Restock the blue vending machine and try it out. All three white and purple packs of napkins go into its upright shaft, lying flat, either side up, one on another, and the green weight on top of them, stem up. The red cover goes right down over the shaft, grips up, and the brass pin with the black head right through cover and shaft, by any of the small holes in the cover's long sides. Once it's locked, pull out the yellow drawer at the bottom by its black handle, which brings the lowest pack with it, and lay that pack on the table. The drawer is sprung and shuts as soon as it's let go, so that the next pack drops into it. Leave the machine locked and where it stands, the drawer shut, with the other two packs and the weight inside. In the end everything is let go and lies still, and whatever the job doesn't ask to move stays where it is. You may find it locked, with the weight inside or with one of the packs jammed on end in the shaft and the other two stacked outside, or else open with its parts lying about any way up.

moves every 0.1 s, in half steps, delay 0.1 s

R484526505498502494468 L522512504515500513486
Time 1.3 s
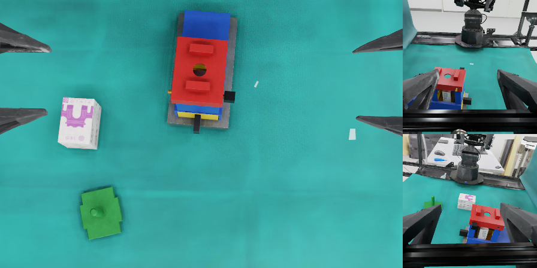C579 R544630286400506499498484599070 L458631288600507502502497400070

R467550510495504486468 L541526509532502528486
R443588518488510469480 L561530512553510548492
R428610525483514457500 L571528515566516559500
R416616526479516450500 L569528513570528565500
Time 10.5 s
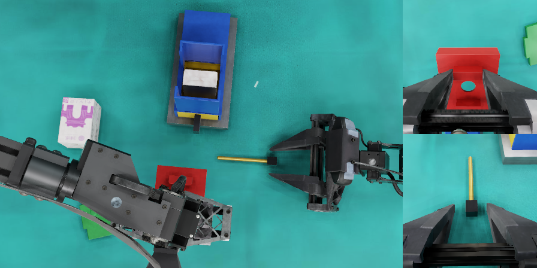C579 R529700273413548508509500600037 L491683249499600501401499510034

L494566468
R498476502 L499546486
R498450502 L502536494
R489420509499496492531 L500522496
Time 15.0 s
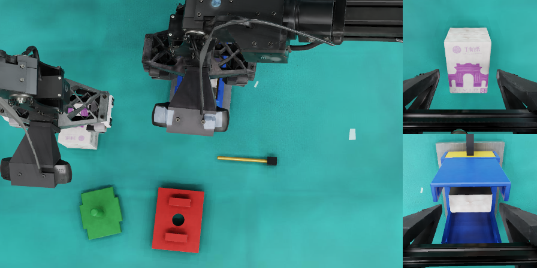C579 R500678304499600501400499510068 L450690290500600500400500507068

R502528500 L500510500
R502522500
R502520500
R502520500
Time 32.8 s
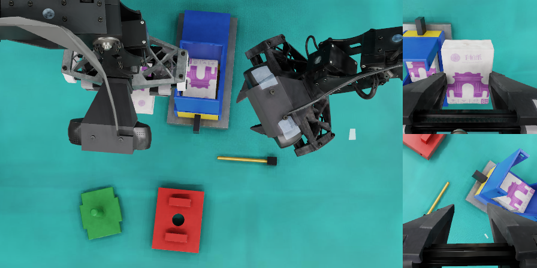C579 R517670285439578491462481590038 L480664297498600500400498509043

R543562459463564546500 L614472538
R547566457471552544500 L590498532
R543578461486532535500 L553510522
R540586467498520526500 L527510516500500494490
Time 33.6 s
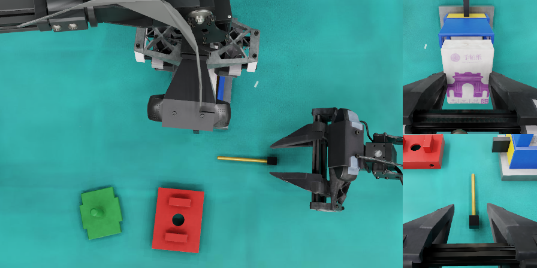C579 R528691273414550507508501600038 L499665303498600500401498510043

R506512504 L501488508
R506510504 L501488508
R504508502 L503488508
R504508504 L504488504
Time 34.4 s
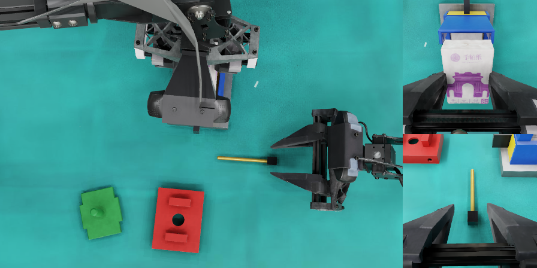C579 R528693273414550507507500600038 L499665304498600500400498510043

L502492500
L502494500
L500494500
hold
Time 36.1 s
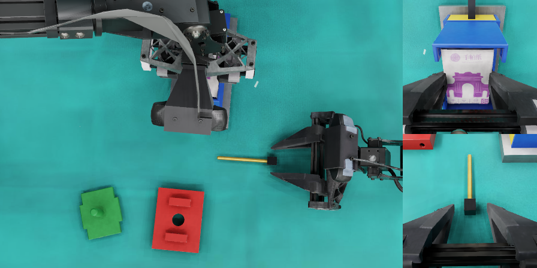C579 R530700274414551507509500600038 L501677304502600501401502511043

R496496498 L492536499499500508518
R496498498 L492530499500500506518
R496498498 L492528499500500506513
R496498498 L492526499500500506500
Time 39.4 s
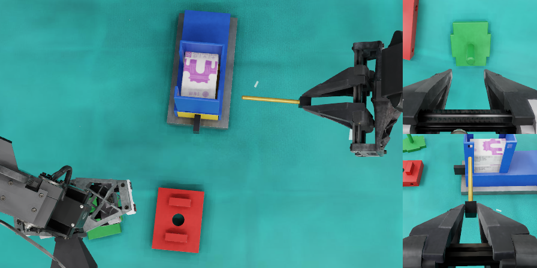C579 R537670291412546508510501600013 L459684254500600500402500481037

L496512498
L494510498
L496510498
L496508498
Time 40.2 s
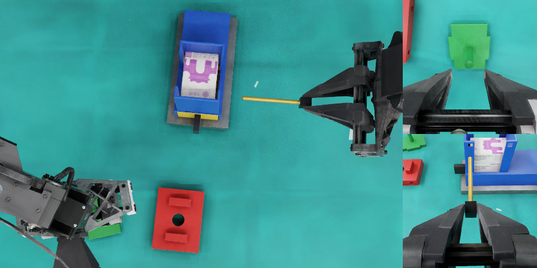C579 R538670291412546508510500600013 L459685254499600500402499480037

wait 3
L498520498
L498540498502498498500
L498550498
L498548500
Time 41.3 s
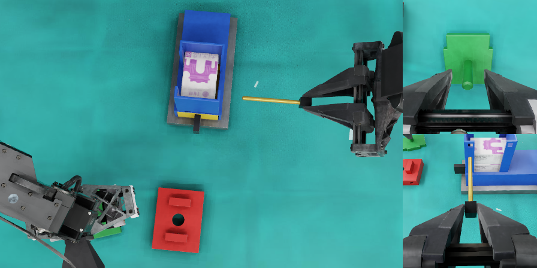C579 R538670291412547508510500600013 L458695253500600501402500479037

L500504502500502500467
L500502502500500500472
L500500504500500500485
L500500504500500500490
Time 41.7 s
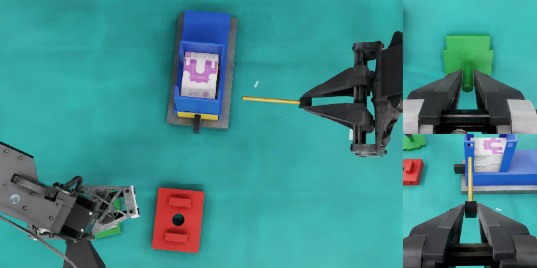C579 R538670291412547508510500600013 L458696253500600501402500479012

L500500504500500500490
L500500504500500500490
L500482504
L500464502
L513436517500502500490
L530414528498506498490
L558396554496510496490
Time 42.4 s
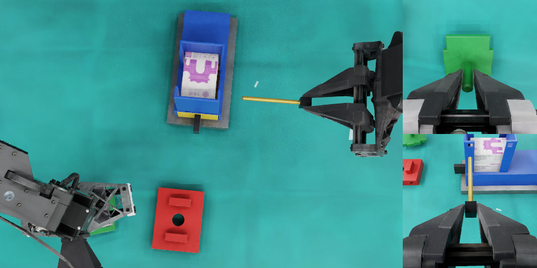C579 R538670291412547508510500600013 L458691255497600502402498481011

L575388575496512494490
L584384588498512494490
L586382590498512494490
L586382588498512494490
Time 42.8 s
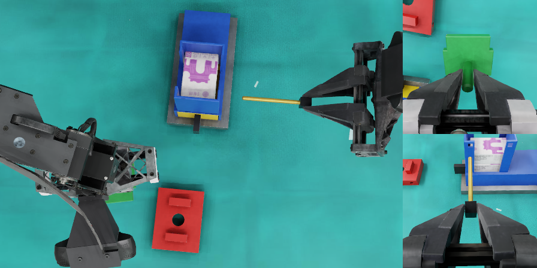C579 R538670291412547508510500600013 L469675268498600501400498491011

L584386588498512496490
L586398592500514498490
L588404596500514498490
L591440605500514498490
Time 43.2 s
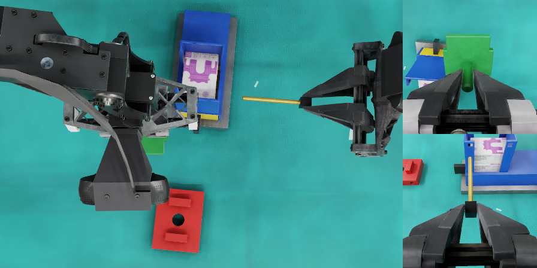C579 R538670291412547508510500600013 L483657283498600501400498501011

L595468611500512496490
L578504594500510496490
L559520574500506496490
L536522537
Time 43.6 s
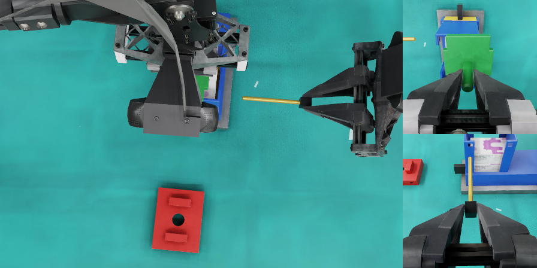C579 R538670291412547508510500600013 L496656301498600501400498509011

L519514513
L510500503
L504496500
L502494500
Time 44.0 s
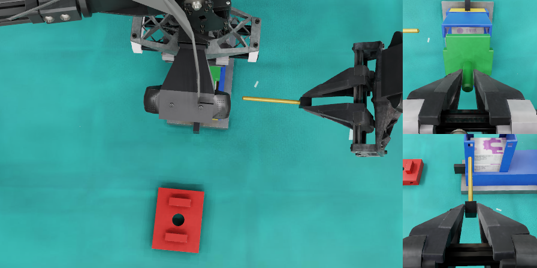C579 R538670291412547508510500600013 L500659304499600501400499510011

L502492500
L502490500
L502492500
L502492500
L502490500
L502492500
L502492500
L502492500
L502492500
L502494500
L500496500
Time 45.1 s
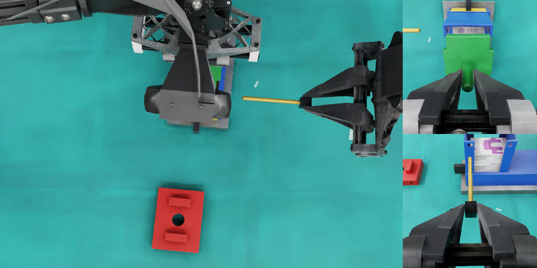C579 R538670291412547508510500600013 L500659304500600501400499510011

L500496500
L500496500
L500496500
hold
L500502500
L500506498
L500512498
L498518498500502502490
L496538498
L494554496
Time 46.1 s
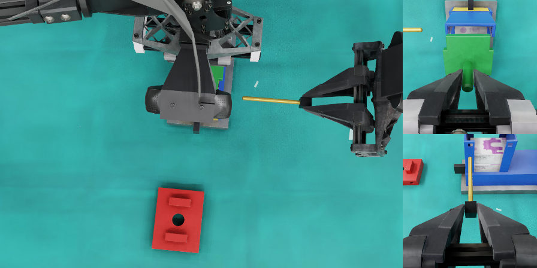C579 R538670291412547508510500600013 L500660304501600501401501510011

L494562496
L494562498
L494552496
L494542496
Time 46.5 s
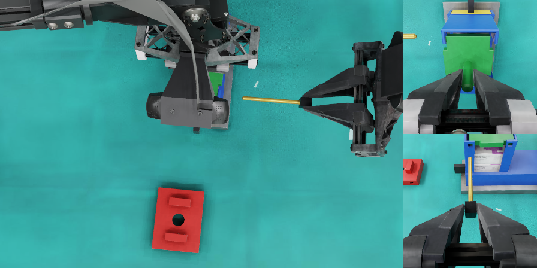C579 R538670291412547508510500600013 L500666304502600501401502510011

L496534496500500506524
L496528496500500506524
L494528496500500506518
L494528496500500506500
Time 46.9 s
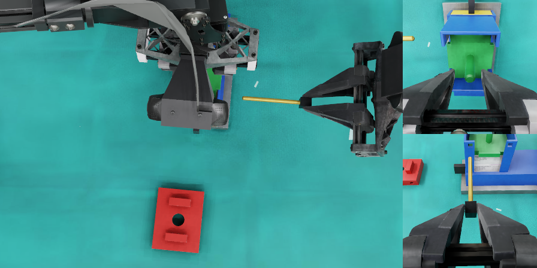C579 R538670291412547508510500600013 L501668304502600501401502510032

L494526496500500506500
L494520496
L496512496
L498468498
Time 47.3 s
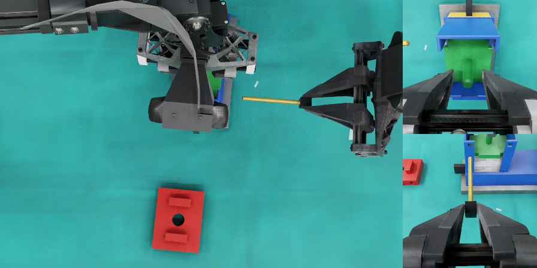C579 R538670291412547508510500600013 L500670304500600501401500511033

L498428500
L498426476500500498523
L495440452500500496523
L490476407500500494513
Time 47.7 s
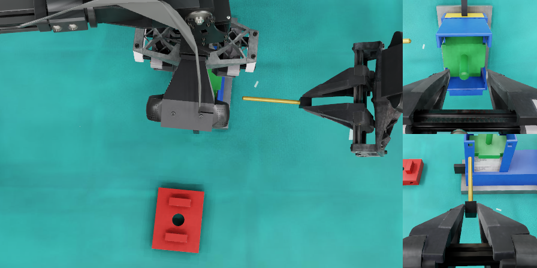C579 R538670291412547508510500600013 L499665302497600501401497510048

L484500379500502494500
L478526360500502494500
L474538356
L476542360
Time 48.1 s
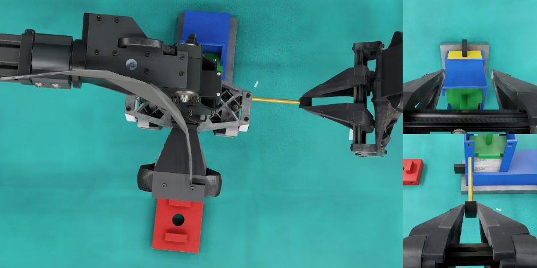C579 R538670291412547508510500600013 L496668281497600501401497510055

L475546364
L475554368
L477562368
L481570394
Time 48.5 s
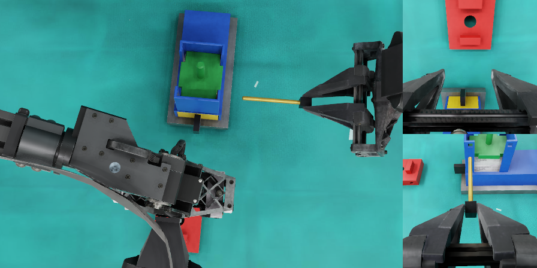C579 R538670291412547508510500600013 L492676259500600501401499510055

L486572417
L493560455
L499548486
L504528502
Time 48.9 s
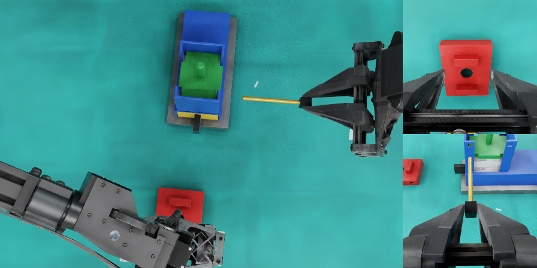C579 R538670291412547508510500600013 L489689242500600501401499511055

L504512506
L504502506
L503500508
L504500506
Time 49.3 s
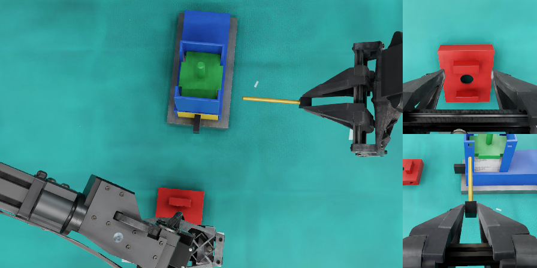C579 R538670291412547508510500600013 L489692242500600501401499511055

L502500506
L502498504
L502500504
L502500504
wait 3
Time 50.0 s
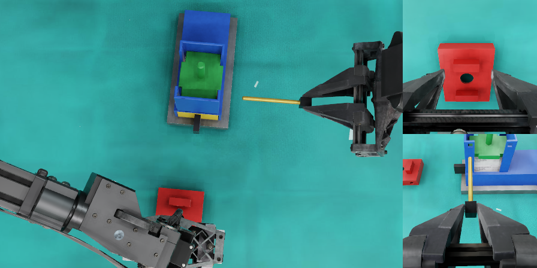C579 R538670291412547508510500600013 L489692243500600501401500510055

hold
L504510500
L508522505498500500500
L506532504498500500494
L502534504498500502494
L498524502
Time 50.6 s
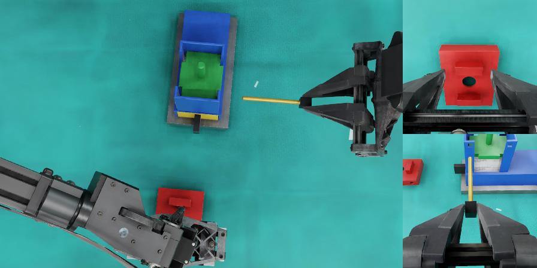C579 R538670291412547508510500600013 L490695243500600500400500509052

L498512500
L498506498
L498504500
L498504500
L498504500
hold
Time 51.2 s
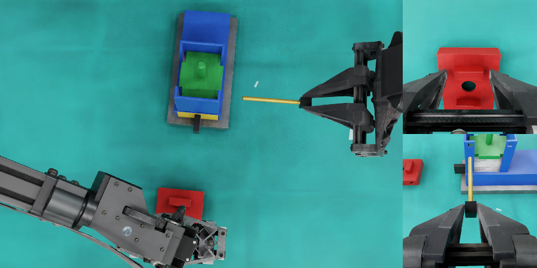C579 R538670291412547508510500600013 L490697243500600500400500510050

hold
hold
hold
hold
L500502500500500500468
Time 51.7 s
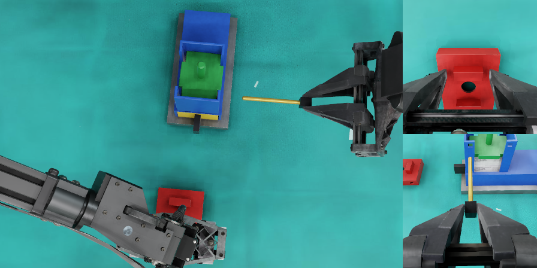C579 R538670291412547508510500600013 L490697243499600500401499510050

L500498500500500498468
L500498498500500498480
L500500500500500500485
L500500500500500500485
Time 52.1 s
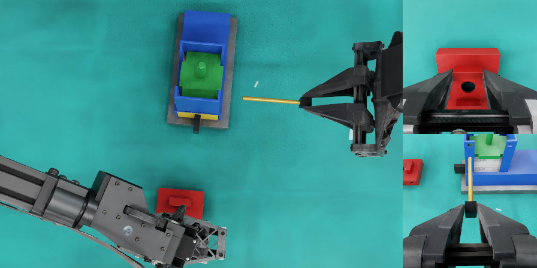C579 R538670291412547508510500600013 L490697243499600500401499510034

L500500500500500500485
L500482500
L500464498
L505428520
L513394537
L527364570498500494490
L532354594497498492490
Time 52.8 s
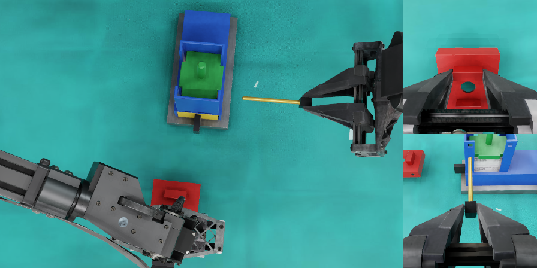C579 R538670291412547508510500600013 L489689248496600501401496511034

L533350607496498494490
L528350610498498494490
L527350606498498494490
L525352606498498494490
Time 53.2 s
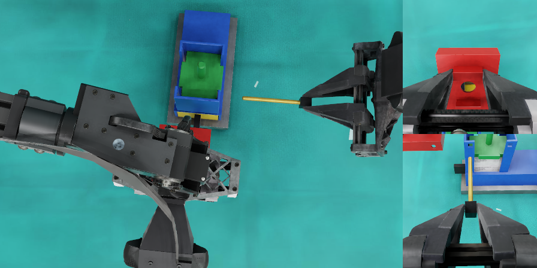C579 R538670291412547508510500600013 L493668266496600500401496511034

L526386622498498494490
L528420640498498494490
L526472624498498494490
L521514598
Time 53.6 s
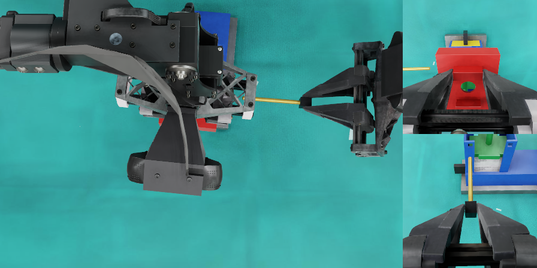C579 R538670291412547508510500600013 L497652284498600500401498511034

L515548547
L509568513
L504552498
L502524494
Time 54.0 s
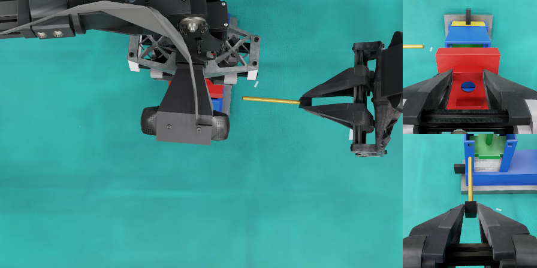C579 R538670291412547508510500600013 L499659297499600500400499509034

L500504496
L500500496
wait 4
L500508498
L502516496500504500490
L502516496
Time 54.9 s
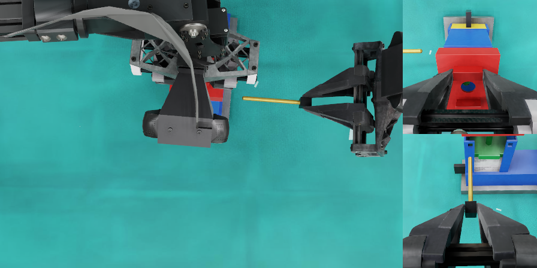C579 R538670291412547508510500600013 L499661297499600499400499510034

L500510498
L498504500
L500504500
hold
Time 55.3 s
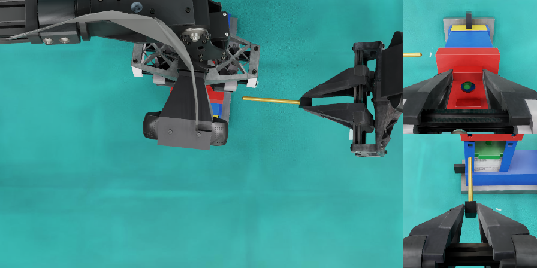C579 R538670291412547508510500600013 L499663297499600499401499511034

hold
hold
hold
L498502500500498500490
L496504500
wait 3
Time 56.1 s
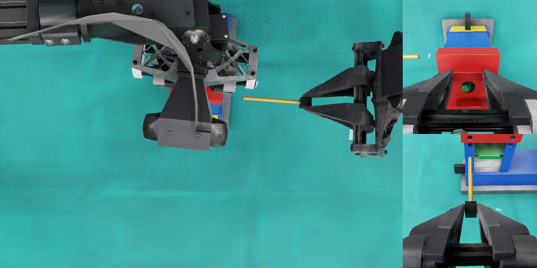C579 R538670291412547508510500600013 L499664297499600499401499511034

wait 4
R496504502500500502490 L502502500
R494506502 L502506502500498500490
R488508503502502502490 L502520502
R480506505 L500532502
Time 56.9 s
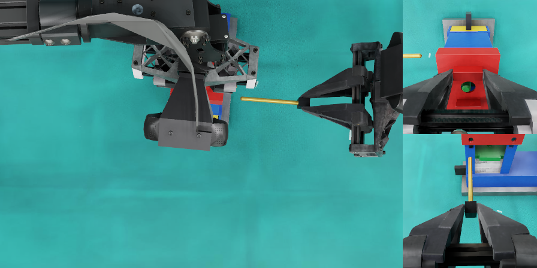C579 R537670291411546508509500600013 L499665297499600499401499510034

R472502504 L500526502
R466496502 L500518502
R474494502 L500510502
R486494501 L500508502
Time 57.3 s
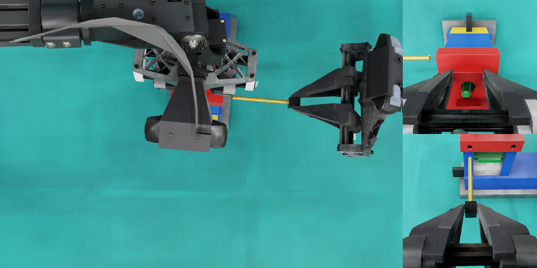C579 R533671292412546509510499599013 L499667297500600499401500510034

R492494501 L500508502
R494494502 L500508502
R494494502 L500508502
R494494502 L500504502
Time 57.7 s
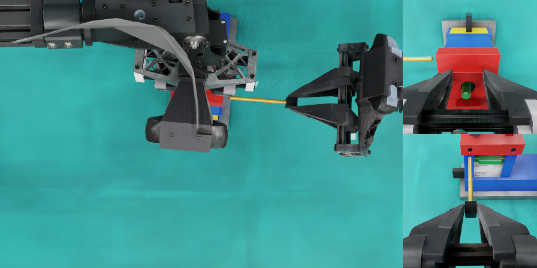C579 R533671292412546509510499600013 L499668297499600499401499510034

R494494502
R496496502
hold
hold
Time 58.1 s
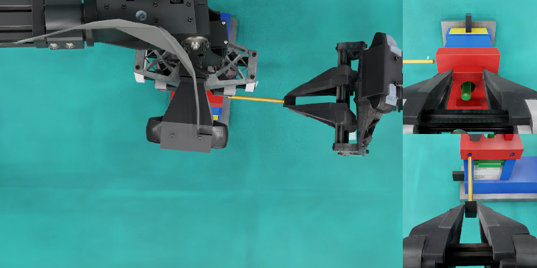C579 R532671292411545509510500599013 L499668297499600499401499510034

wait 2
R496498500
R490498499
R486500501
R484500501
R484500501
R484498501
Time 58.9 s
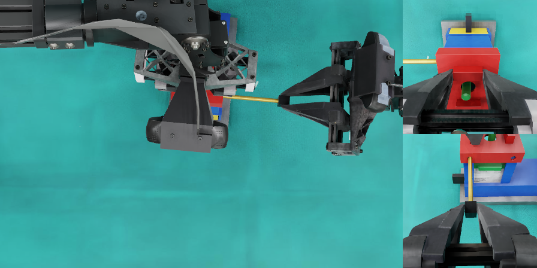C579 R530671292411545509510500599013 L499668297499600499401499510034

R490500501
R496498502
hold
hold
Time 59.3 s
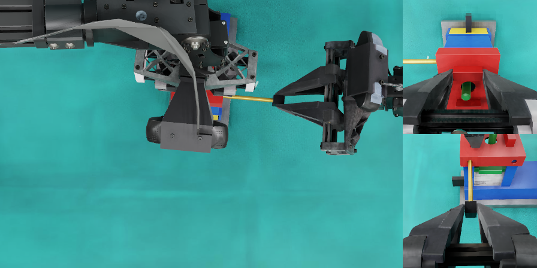C579 R528671292411545509510500599013 L499668297499600499401499510034

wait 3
R482500501
R466500502
R458500503
R458500505
R458500505
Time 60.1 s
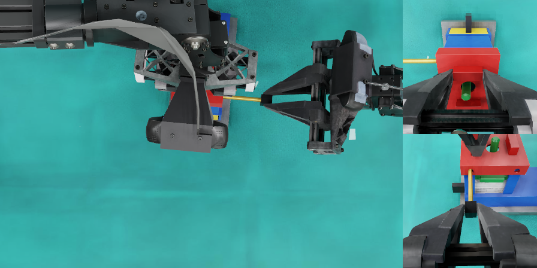C579 R523670292411545509510500599013 L499668297499600499401499510034

R458500505
R458498505
R458498505
R460500503
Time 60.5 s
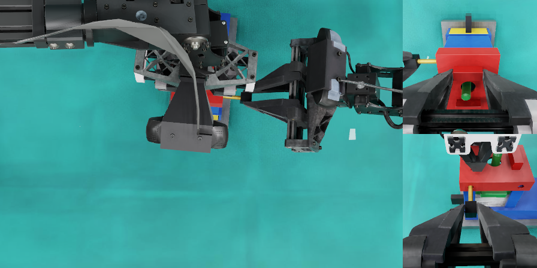C579 R515670293411545509510500599013 L499668297499600499401499510034

R462500503
R476500502
R488498503
R498498500500500500522 L500500500500500500519
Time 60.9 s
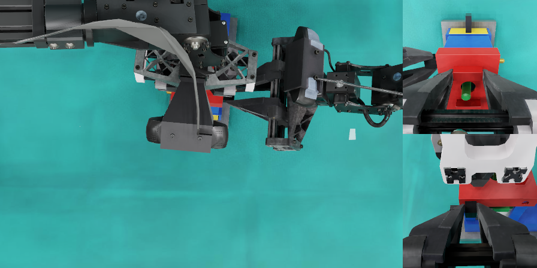C579 R510670294411545509510500599013 L499668297499600499401499510034

R498498500500500500522 L500500498500500498519
R498498500500500500517 L500500500500500498515
hold
hold
